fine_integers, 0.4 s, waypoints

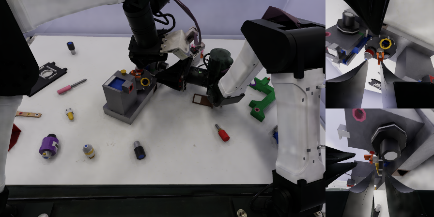R 403 -44 70, 39 92 -4, 23 -14 -96, 21. L 392 9 135, 25 -21 -95, -94 16 -29, 25. Camera -85 -25 483, 64 -4 -76, -3 -100 3
40251,-4392,6952,-16284,1063,-5180,2086,39170,860,13545,-19264,23477,-4985,2505

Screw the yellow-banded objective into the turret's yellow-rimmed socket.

40246,-4393,6956,-16284,1056,-5186,2018,41102,3837,16489,-19825,22476,-3949,4458
